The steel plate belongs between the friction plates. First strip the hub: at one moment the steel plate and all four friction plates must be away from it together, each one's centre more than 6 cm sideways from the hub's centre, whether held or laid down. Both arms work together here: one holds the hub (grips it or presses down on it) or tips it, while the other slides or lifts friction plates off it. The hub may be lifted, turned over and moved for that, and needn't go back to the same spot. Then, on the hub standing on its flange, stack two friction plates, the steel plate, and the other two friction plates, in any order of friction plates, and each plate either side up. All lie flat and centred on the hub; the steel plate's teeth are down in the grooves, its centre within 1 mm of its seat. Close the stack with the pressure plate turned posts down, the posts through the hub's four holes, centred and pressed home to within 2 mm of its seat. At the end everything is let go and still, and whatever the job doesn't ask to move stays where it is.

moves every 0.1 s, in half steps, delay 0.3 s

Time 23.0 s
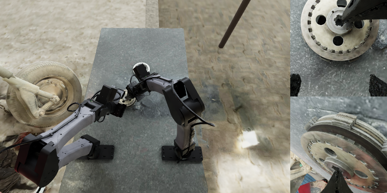C562 R476702354438578503555546430000 L467699338520588544590501457077

R498494500 L504506499498498500500
R498494502 L504508499
R498494502 L505508497498498502500
R497494503 L505504497
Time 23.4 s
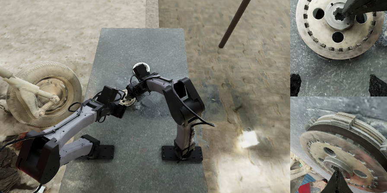C562 R476702353438578503555546430000 L466701338519589541590501457077

R497494503 L504498499
R495494503 L504496501
R495494503 L504494501
R495494503 L503494503
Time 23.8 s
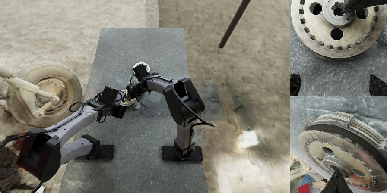C562 R477702353438578502555545430000 L466703337519590540590501456077

R497494503 L504494501
R495494503 L504494501
R495496503 L503494503
R495496503 L503494503
R495496503 L504494501
R497496503 L503494503
R495496503 L503494503
R497498503 L503494503
R497498503 L503494503
R495498503 L503494503
R495498503 L504494501
R497500503 L503494503
R497500503 L502494502
R497500503 L501494504
R495500503 L501494504
